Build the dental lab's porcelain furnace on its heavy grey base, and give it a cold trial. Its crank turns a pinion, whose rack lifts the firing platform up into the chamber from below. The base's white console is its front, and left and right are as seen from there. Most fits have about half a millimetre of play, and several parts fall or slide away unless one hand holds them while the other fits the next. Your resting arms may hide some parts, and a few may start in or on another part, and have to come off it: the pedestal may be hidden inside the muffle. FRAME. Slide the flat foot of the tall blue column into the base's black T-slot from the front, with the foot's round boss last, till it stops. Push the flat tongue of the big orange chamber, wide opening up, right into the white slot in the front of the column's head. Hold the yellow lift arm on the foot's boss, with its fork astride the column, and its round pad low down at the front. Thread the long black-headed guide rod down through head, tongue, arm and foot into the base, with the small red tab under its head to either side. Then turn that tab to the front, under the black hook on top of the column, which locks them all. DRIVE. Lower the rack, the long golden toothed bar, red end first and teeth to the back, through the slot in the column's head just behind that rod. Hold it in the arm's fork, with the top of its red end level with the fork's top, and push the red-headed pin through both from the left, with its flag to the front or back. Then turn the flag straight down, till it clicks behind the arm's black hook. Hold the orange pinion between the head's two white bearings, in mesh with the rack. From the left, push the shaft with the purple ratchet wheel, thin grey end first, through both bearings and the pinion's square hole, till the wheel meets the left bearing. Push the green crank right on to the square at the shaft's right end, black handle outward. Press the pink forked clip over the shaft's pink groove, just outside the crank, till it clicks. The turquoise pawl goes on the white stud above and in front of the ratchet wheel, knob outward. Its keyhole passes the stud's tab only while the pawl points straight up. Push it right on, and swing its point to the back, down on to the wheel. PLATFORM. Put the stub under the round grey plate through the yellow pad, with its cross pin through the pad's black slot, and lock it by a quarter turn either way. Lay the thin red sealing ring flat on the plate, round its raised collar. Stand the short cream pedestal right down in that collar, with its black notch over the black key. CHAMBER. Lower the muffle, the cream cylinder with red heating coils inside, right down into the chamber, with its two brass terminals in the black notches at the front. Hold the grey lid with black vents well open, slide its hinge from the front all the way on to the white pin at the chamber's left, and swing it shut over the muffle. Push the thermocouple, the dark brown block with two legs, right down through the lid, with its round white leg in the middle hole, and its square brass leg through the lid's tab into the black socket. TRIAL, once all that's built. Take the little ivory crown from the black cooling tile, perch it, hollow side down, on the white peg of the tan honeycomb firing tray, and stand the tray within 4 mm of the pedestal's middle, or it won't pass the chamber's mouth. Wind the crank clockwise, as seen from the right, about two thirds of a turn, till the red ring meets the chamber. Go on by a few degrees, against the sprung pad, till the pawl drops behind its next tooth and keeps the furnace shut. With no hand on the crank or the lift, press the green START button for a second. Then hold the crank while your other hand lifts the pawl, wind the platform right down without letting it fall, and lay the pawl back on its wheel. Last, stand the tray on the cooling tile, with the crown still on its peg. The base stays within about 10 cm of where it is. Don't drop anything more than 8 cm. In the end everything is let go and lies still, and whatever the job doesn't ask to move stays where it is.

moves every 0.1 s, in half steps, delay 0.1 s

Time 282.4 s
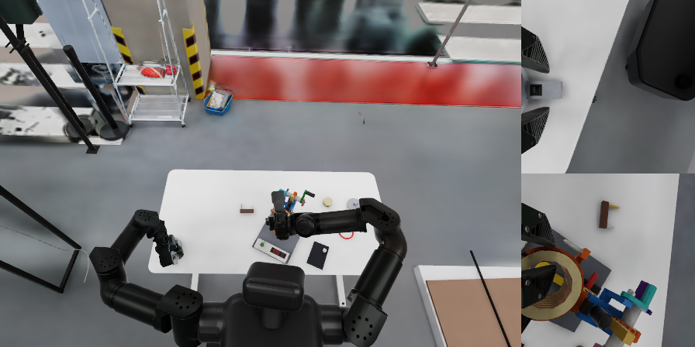C556 R522797390495586550600500510024e604710340 L406847358506599484406500466039e390738308

L500500500500500500466
L500500500500500500479
L500500500500500500479
L500500500500500500479
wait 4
R501492494 L500490500
R502482489 L500478500
R504456477 L511448506502498498490
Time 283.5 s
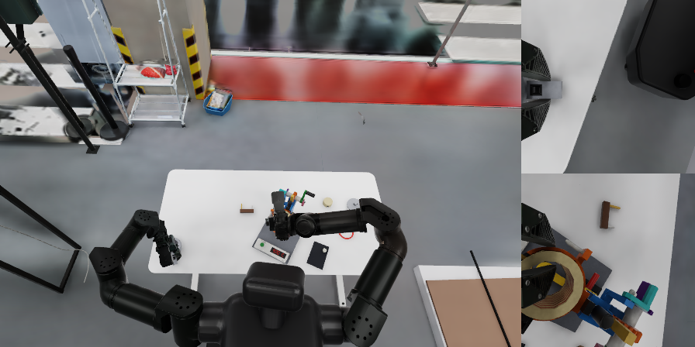C556 R523797389495586550599500510024e605709340 L406847357506599484406500466022e389738308

R504434469 L525426511503498495490
R517452462509496504500 L545434522504496491490
R531478459514494507500 L560454523502492489490
R541498451512496508500 L565464520502492487490
R526500468507498505500 L542476514502496491490
